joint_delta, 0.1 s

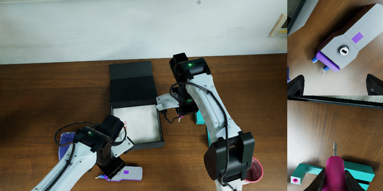R joints 14 129 126 -91 0 -84, 409 -146 156, -5 -1 -100, 99 15 -5, 21. L joints -28 91 66 -65 3 20, 241 112 117, -3 -6 -100, -75 -66 6, 67. Camera 60 -7 941, 47 0 -88, -3 -100 -1

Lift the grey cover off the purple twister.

R501487501510502506486 L441526522499475701499
